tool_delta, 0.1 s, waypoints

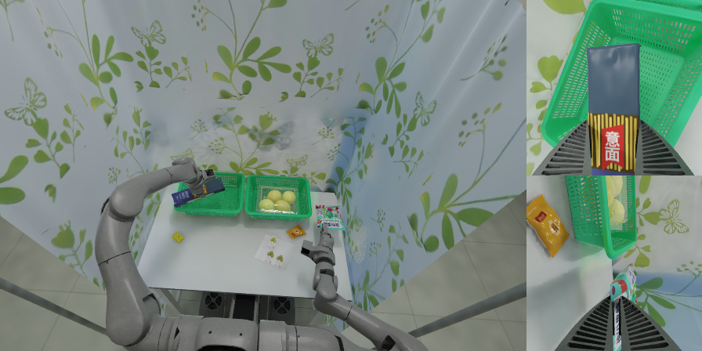R 325 1105 630, 21 37 90, 9 -93 36, 8. L -279 1080 813, -1 93 38, 38 35 -85, 66. Camera 1245, 2 76 65, 100 -3 0

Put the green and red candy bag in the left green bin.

R502512491500501499492 L523494509500504516470
